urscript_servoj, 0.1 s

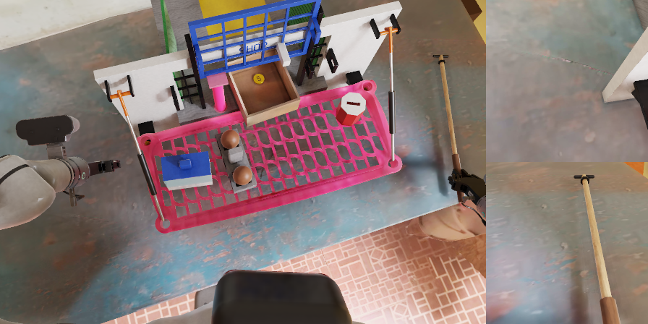R joints 3 92 -71 -49 -98 -44 -244, 390 -529 41, 70 1 -71, 1 -100 0, 16. L joints -21 -47 116 112 109 63 129, 344 352 177, 35 0 -94, 13 -99 5, 49. Camera 117 27 992, 29 1 -96, 3 -100 0
servoj([0.0479, 1.6017, -1.2314, -0.8502, -1.7028, -0.7699, -4.2609]) # right
rq_move(193) # right
servoj([-0.3673, -0.8265, 2.0313, 1.9540, 1.8995, 1.1041, 2.2470]) # left
rq_move(60) # left

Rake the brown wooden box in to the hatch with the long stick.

servoj([0.1044, 1.6363, -1.2006, -0.7044, -1.6502, -0.7434, -4.4093]) # right
rq_move(255) # right
rq_move(56) # left
